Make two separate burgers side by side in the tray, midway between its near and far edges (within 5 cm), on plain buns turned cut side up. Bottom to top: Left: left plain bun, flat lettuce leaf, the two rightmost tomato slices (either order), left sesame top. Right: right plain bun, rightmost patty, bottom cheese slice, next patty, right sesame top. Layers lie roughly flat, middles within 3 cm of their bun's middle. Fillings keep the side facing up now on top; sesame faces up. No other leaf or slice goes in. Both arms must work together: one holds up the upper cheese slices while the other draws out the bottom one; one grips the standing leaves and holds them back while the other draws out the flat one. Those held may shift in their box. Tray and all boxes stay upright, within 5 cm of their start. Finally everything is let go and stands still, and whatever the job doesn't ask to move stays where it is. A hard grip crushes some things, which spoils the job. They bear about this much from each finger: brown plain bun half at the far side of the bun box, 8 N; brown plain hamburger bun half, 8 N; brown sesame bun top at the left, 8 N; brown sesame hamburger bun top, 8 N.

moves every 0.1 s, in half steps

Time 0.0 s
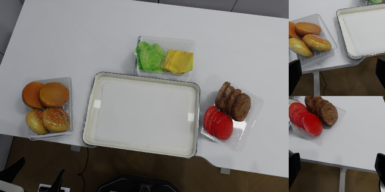C572 R577645231513552584599483495100 L435646251520556580596504473100

R497492519490500502500 L503490518492498503500
R491482536480498503500 L506482538483498505500
R488476554474496504500 L511476557477498508500
R488470567476496504500 L512474567477498508500
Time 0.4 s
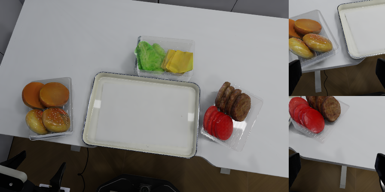C572 R576644236511563577599485498100 L436645257518566573596504473100

R489478575476498504500 L514482575479498507500
R488484579477498506500 L514488579479498507500
R489494585475498506500 L513498585477498508500
R487502589475498506500 L513504587477496508500
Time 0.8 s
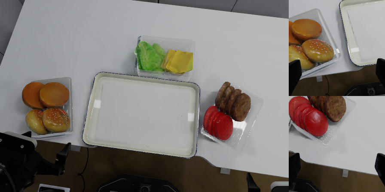C572 R575643248509576565599487502100 L438644269513577563596504474100

R493504574484512513500 L499510569480486499493
R499504557495526517500 L485512549482474491493
R501504546501536522500 L473512535483464484489
R505504544501540522500 L476512528483462480492
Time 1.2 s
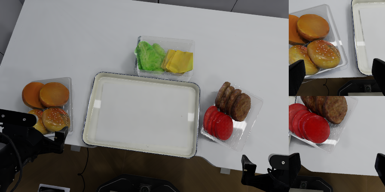C572 R574645256509581558599498489100 L435646277507583556599500488088

R505504544501540522500 L478514526482460478488
R505504544504540524500 L477516524480460477492
R502504542504540524500 L477518524480460477489
R502506542501540522500 L477518524480462477492
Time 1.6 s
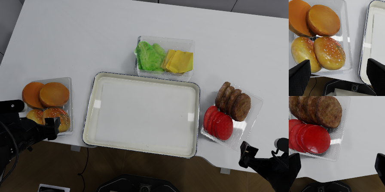C572 R574647262511583555593511466100 L430649281504587549599489510073

R503506544501540522500 L479518523480462477488
R505506544501540522500 L479516523478460477492
R505504544503540522500 L479516523478460477489
R505504544503540522500 L481518523480460477492
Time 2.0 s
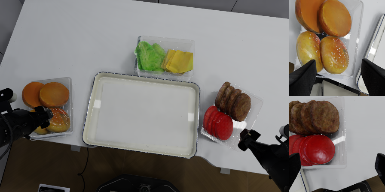C572 R574649267512585552581522445100 L425652285504592539592481533058

R505506544501540522500 L482520527480460477491
R504506542501540522500 L483524531480460477494
R504508542501542522500 L483530545481458479500
R504508542501542522500 L482538555481458479500
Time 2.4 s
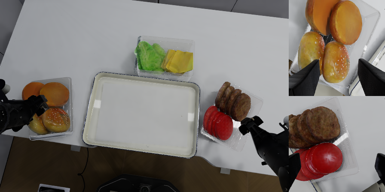C572 R574652273512587547563530428100 L421657290507595529580477555051

R504508542502542524500 L484542565480458477500
R506508542502540524500 L485544571482458478500
R504508542502540524500 L492528552490472485500
R504510540502542524500 L498514529496484490500
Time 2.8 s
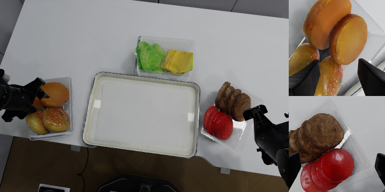C572 R575654278511589544541536416100 L419663299510597522566477571051

R504512542502542524500 L502502514499494494500
R504514542502542524500 L504500510
R507516543502542524500 L503500508
R507518543502540524500 L503502506
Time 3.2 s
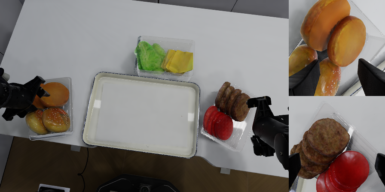C572 R575657284509591541514540409100 L419663300511597522565476572051

R505512532500528516500 L503500504
R505512530500526516500
R505512530500526514500
R507512529502526514500
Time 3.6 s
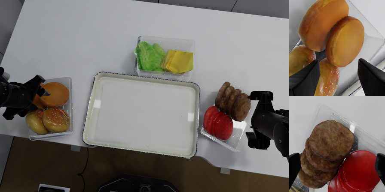C572 R575659288508592539497539408100 L419663300512597522565476572051

R505508521502518510500
R505506519502514510500
R503506520502514510500
R503508522502518510500
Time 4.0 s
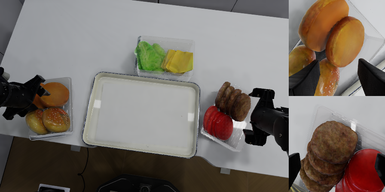C572 R576661290506592538487539409100 L419663300512597522565476572051

R506510523502518510500
R506508523502518510500
R505504517501512506500
R504500514502506502500
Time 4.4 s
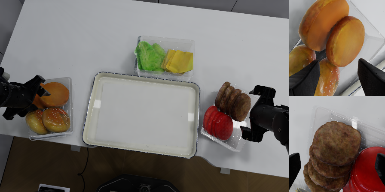C572 R576662292505593538478538410100 L419663300512597522564476572051

R504500510
R503500508
R503500508
R503500508
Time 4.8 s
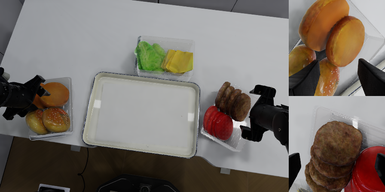C572 R576662293505592538477538410100 L419663300512597522564476572051

R503500506
R503500504
R503500504
R502500502
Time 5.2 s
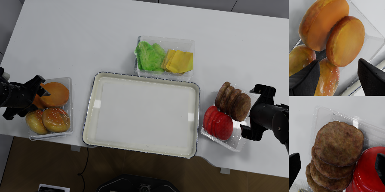C572 R576662293505592538477538411100 L419663300512597522564476572051

hold
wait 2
L505526505
L509552509500504500500
L509548509
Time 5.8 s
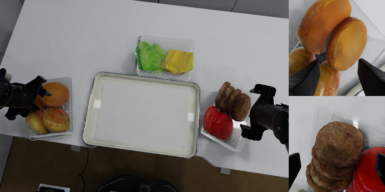C572 R576662293505592538477539411100 L419667301512597521564476573051

L509550509
L510546511
L509538509
L510528515
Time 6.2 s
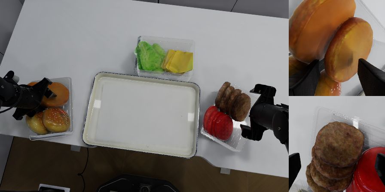C572 R576662293505592538477539411100 L420673302512597521564476573051

L511520521
L512512524
L510504527
L508496527
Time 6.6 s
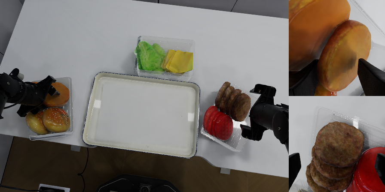C572 R576662293505592538477539411100 L421675305513597520565476572051

L508496523
L507494521504504501495
L507494517502508502495
L506494511502512502495
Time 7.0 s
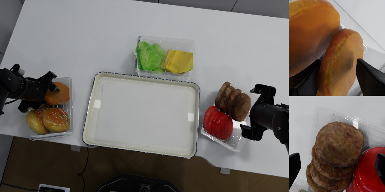C572 R576662293505592538477539411100 L422674308513597522565475572046

L507494505500514502495
L506494501500518502495
L504494499500518502495
L504498499500514502495
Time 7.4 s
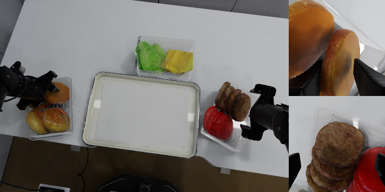C572 R576662293505592538477539411100 L422673309514597521570476567038

L506500499500510500495
L504500499500506500495
L504500499502504500495
L504500501502502500495
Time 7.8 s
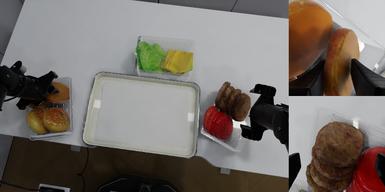C572 R576662293505592538477539411100 L423674309514597520572476565031

L504500501500502500495
L502500500500502502495
L500500500500502502495
L500500500500500500495
